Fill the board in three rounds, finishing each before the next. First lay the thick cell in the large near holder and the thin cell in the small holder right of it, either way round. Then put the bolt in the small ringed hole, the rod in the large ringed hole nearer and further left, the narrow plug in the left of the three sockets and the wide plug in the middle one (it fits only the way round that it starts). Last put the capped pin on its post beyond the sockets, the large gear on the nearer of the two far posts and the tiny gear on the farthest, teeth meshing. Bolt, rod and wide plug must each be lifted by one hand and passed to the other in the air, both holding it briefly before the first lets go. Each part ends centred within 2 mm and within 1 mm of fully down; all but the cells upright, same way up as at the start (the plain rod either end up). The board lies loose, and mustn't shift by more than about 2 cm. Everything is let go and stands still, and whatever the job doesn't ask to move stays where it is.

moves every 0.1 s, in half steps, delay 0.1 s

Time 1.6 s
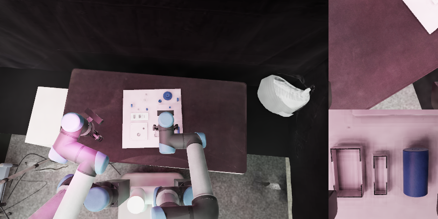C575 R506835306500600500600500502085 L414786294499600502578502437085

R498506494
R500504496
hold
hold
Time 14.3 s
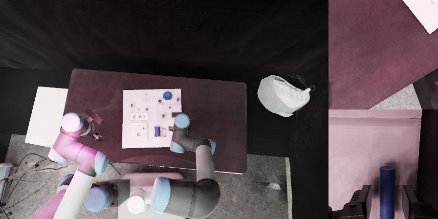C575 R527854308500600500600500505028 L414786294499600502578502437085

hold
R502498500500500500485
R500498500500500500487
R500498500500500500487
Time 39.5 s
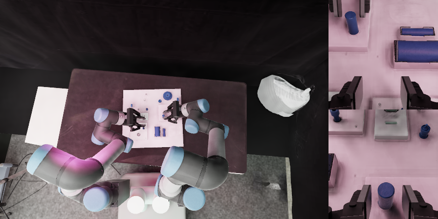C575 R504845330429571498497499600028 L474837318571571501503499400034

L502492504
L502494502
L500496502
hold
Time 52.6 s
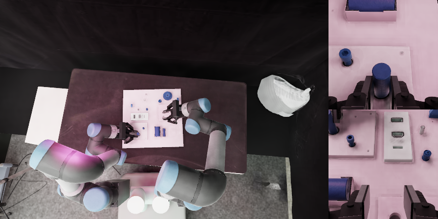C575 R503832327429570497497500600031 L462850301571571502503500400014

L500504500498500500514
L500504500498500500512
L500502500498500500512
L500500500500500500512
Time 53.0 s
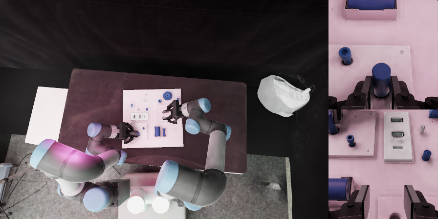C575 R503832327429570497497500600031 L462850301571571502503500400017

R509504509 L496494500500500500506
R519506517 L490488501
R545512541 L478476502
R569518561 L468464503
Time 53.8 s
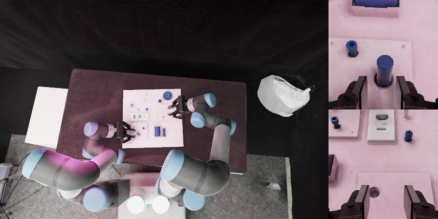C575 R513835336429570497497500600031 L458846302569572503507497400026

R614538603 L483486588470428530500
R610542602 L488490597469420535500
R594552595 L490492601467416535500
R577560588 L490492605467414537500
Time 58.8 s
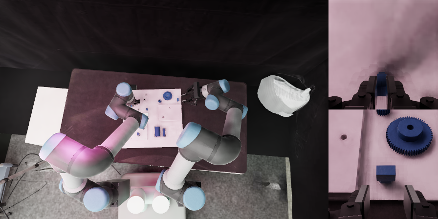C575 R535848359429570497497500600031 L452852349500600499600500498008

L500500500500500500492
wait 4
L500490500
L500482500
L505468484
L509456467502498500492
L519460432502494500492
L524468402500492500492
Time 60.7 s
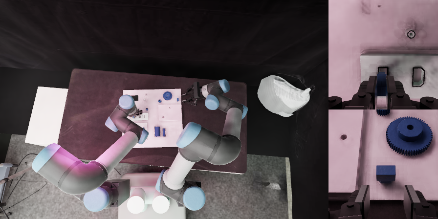C575 R535848359429570497497500600031 L456849330500600499600500503008

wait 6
L500502502
hold
L500504502
L500506502
L500508502
L500508502
L498510502
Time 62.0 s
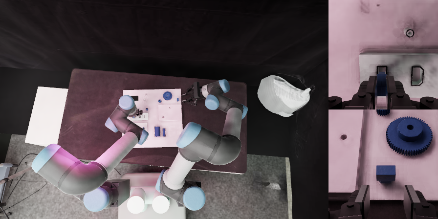C575 R535848359429570497497500600031 L456849330500600499600500503008

L498510500
L498510500
L498510500
L498510498
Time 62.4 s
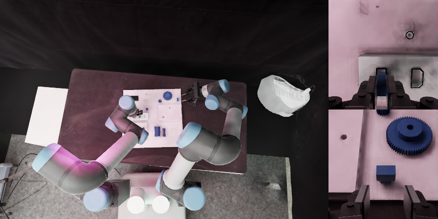C575 R535848359429570497497500600031 L456849330500600499600500503008

L498510498
L498510498
L498510498
L498510498
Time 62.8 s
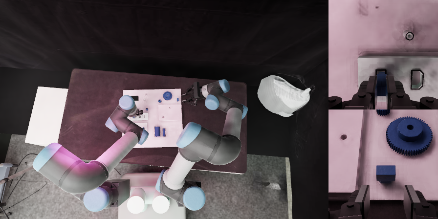C575 R535848359429570497497500600031 L456850331500600500600500503008

L498508496
L498508496
L496508496
L496508496
L496508496
L496508496
L496508496
L496508496
L496508496
L496508496
L496508496
L496508496
L496508496
L496508496
L496508496
L496508496
L496508494
L496508494
L494508494
L494508494
L493508492
L493508492
L493508492
L493508492
L493508492
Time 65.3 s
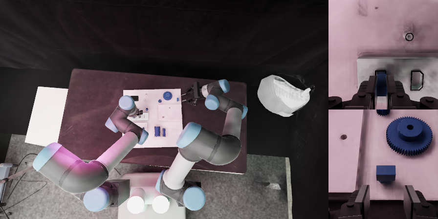C575 R535848359429570497497500600031 L456850331501600500600499503008

L493508492
L493508492
L493508492
L493508492
L493506492
L493506492
L493508492
L494508494
L494508494
L494508494
L494508494
L494508494
L494504494
L496502494
L496496494
L498492496
L498488498
L500488500
L500490500
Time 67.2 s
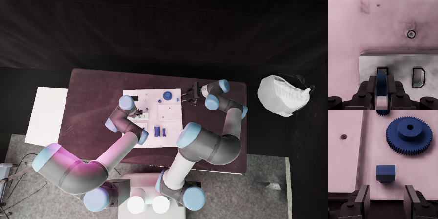C575 R535848359429570497497500600031 L456850330500600499600500503008

L500494500
L500496500
hold
hold
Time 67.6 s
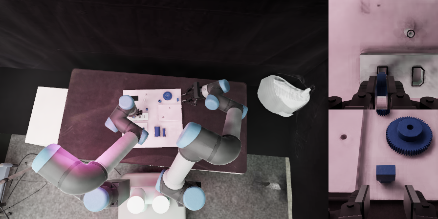C575 R535848359429570497497500600031 L456849330500600499600500503008

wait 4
L500502500
L500504500
L498506500
L498508500
L498510500
L498510498
L498512498
L498512498
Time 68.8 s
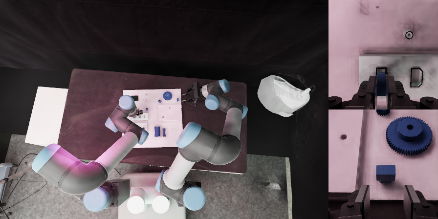C575 R535848359429570497497500600031 L456849330501600500600500503008

L498512498
L498512496
L498512496
L496512496
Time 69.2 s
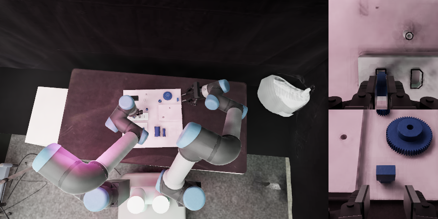C575 R535848359429570497497500600031 L456849331501600500600499503008

L496512496
L498512496
L498512496
L498510496
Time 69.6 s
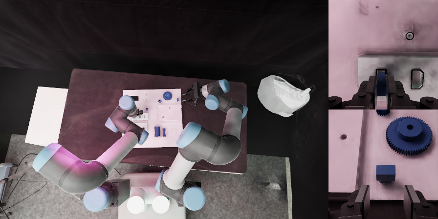C575 R535848359429570497497500600031 L456850330501600500600499503008

L498510498
L498508498
L496508498
L498506498
L498506496
L498504498
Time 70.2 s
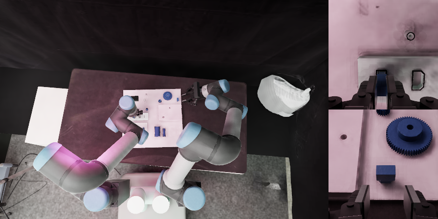C575 R535848359429570497497500600031 L456851330500600499600500503008

L498504498
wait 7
L500502500
L502504500
L502506500
L502506502
L502504502500500500514
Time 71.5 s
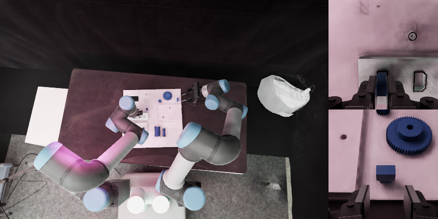C575 R535848359429570497497500600031 L456852330500600499600500503008

L502502502500500500509
L502500502502500500509
L502498502502500500509
L500492502
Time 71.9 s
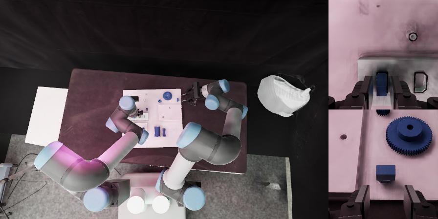C575 R535848359429570497497500600031 L456852330500600499600500503017

L500484502
L502468502
L502452502
L508444505506512496500
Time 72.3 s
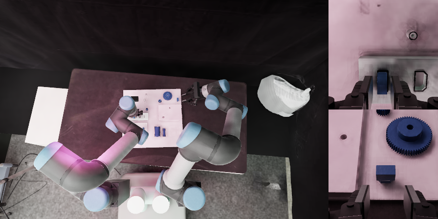C575 R535848359429570497497500600031 L456851330500600499600500503017

L515440509509522491500
R494506498 L525444514519540482500
R490512499 L536450519524556476500
R478522498 L544456521530568472511
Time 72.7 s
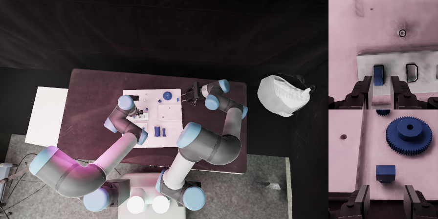C575 R535848359429570497497500600031 L457845331503600502600497495017

R468532499 L550460522534576469511
R466532499 L550464522536578467511
R468530499 L550466522536580467511
R476524498 L542470519532568471500
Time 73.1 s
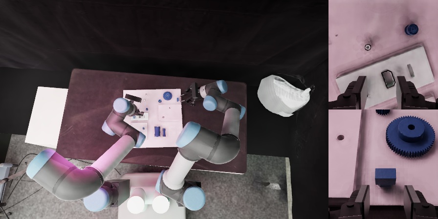C575 R532851359429571498497500600031 L463841333518598511593487464027

R482518497 L533474515526554478500
R488512497 L521482510519536484500
R492508497 L513488507511522491500
R494506498 L506494504506512496500
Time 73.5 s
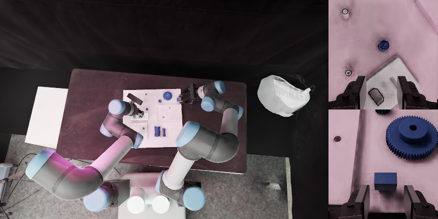C575 R530853359429571498497500600031 L467838335531594516580484442028

R496504498 L502496502502506498500
R496504498
hold
hold
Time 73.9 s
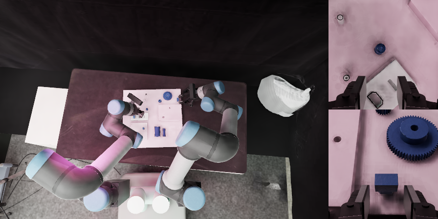C575 R529853359429570498497500600031 L468838335533593516577484438028

hold
hold
hold
R502498502500498500469
R502498502500498500469
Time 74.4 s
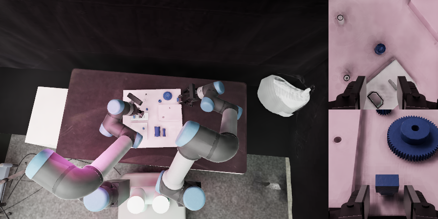C575 R529854359429570497497500600031 L468838335533593516577484438028

R502498502500498500469
hold
R500498500500500498481
R500500500500500498481
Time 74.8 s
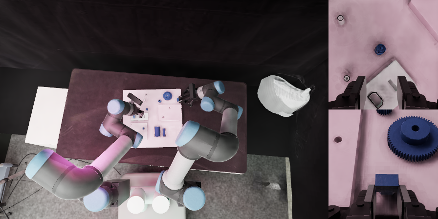C575 R529853359429570497496500600019 L468837335533593516577484438028

R500500500500500500481
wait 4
R500492500 L504500502504508496500
R500486500 L508498503508514493500
R498462498 L519496507515532487500
R494440498 L525496508521548480500
R469430486 L533496509526564474500
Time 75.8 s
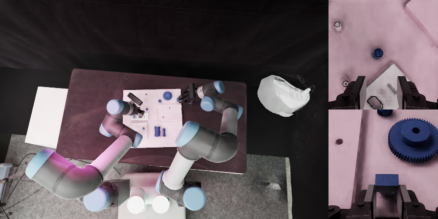C575 R529852359429570496496501600019 L469837336536591517573484433028

R442428474 L537496511532574469500
R404444457 L539496511534580467500
R373462442 L541494513536584467500
R350478432 L541492515536582467500
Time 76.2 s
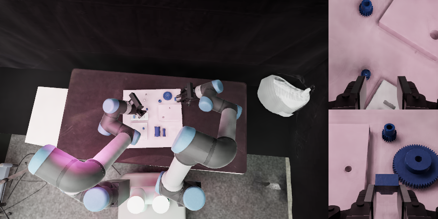C575 R523844356429570497496501600019 L473836337552584515548486414028

R336488425 L539492515536582467500
R333492421 L533492511530568472500
R333494421 L527494510524556476500
R360496433 L517496507517536483500
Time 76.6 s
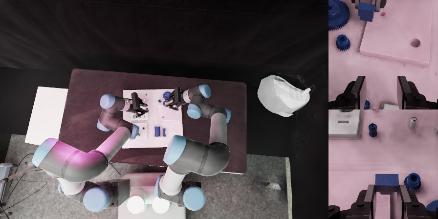C575 R504843348429570497496501600019 L478835339566575506516495401028

R387496445 L510500503509522489500
R425498462 L504502502506512494500
R454498476 L502502502502506498500
R475498486
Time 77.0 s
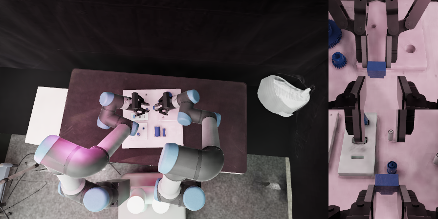C575 R490842341429570497496501600019 L479835339570571502504500400028

R487498493
R494498496
R498498498
hold
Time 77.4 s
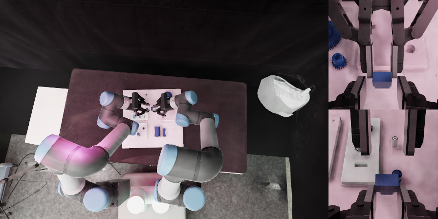C575 R488842340429570497496500600019 L480835340570571502503500400028

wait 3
L502504500
L506508500
L512516499
L518524499
L520526498
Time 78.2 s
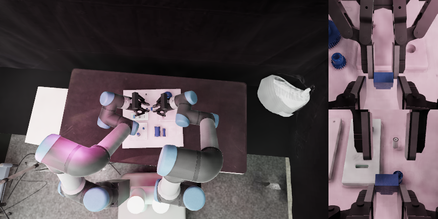C575 R488842340429570497496500600019 L480836340570571502503500400028

L520526498
L516522499
L512516499
L508510497
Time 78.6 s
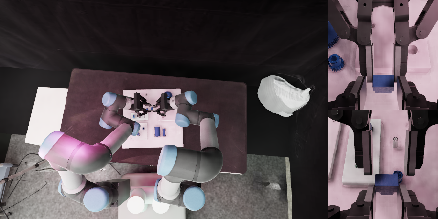C575 R488842340429570497496500600019 L482838340570571502503500400028

L506506498
L504504498
hold
hold
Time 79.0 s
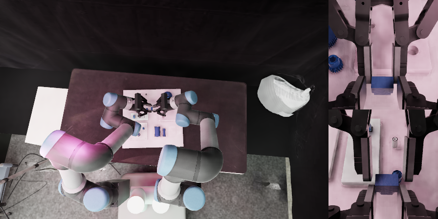C575 R488842340429570497496500600019 L483839340570571502503500400028

hold
L498500500500500500472
L498500500500500500472
L498500500500500500472
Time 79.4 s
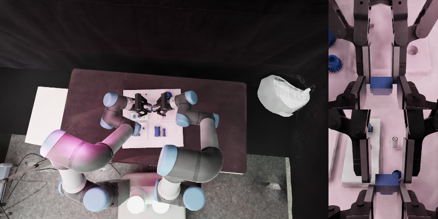C575 R488842340429570497496500600019 L483840339570571502503500400028

hold
L500500500500500500482
L500500500500500500481
L500500500500500500481
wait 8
R498500500500502500514
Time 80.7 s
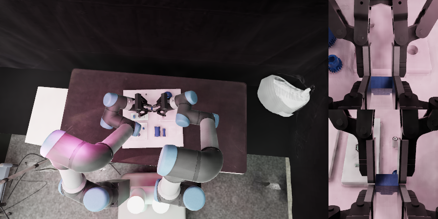C575 R488842340429570497496500600019 L483840339570571502503500400019

R498500500500502500512
R500500500502502500512
R500500500502500500512
R500498498500500500508
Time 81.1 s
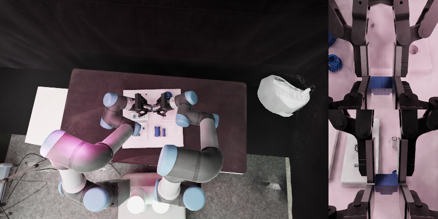C575 R488842340429570497496500600027 L483840340570571502503500400019

hold
hold
hold
hold
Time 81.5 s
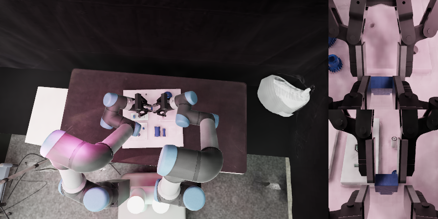C575 R488842340429570497497500600031 L483840339570571502503500400019

hold
hold
hold
R506496502
